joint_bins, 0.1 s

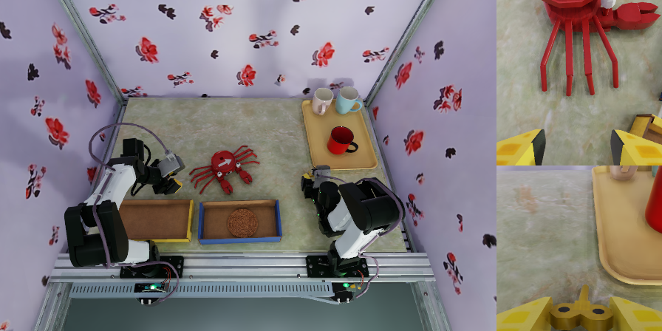R joints 13 96 4 72 8 4, 317 -253 44, 93 8 -35, 7 -100 -1, 38. L joints 7 79 48 -43 36 65, 279 242 95, 30 -55 -78, -89 -46 -2, 46. Camera -174 2 949, 51 -1 -86, -1 -100 1

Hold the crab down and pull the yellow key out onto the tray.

128 127 128 126 128 128 101 128 128 128 128 128 128 126
